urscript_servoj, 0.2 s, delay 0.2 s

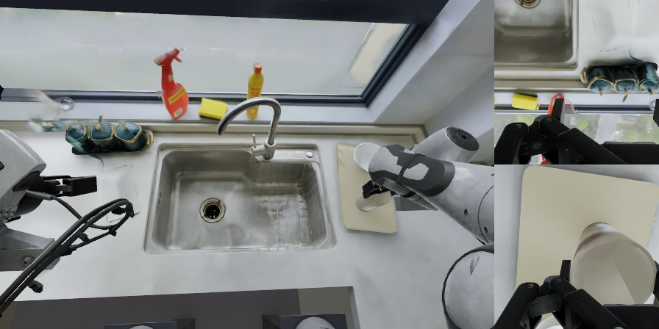R joints -5 4 -25 -141 3 144 -34, 413 -487 113, -1 1 -100, -1 100 1, 76. L joints 4 -62 7 -159 2 126 7, 351 306 397, 48 -1 -88, 1 100 0, 89. Camera 151 1 867, 45 -8 -89, -4 -100 7
servoj([-0.0807, 0.0714, -0.4313, -2.4633, 0.0541, 2.5171, -0.5867]) # right
rq_move(37) # right
servoj([0.0653, -1.0842, 0.1262, -2.7828, 0.0419, 2.1950, 0.1217]) # left
rq_move(0) # left

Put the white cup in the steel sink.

servoj([-0.0760, -0.1072, -0.3990, -2.4566, -0.0605, 2.3529, -0.4524]) # right
rq_move(151) # right
